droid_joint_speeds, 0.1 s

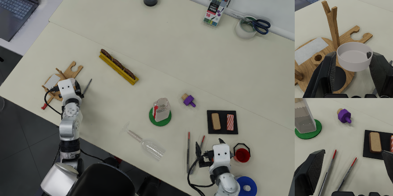R joints -12 -43 -20 -29 25 61 42, 304 -192 114, 70 50 -51, 57 -82 -1, 76. L joints -14 9 33 -17 -12 48 21, 294 374 59, 66 63 -41, 68 -74 -3, 38. Camera 106 -58 940, 29 14 -95, 45 -89 0

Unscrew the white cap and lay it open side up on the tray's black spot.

[0.00, 0.00, 0.00, 0.00, 0.00, 0.00, 0.00, 0.06, 0.01, -0.03, 0.13, 0.04, -0.02, -0.03, 0.05, 1.00]
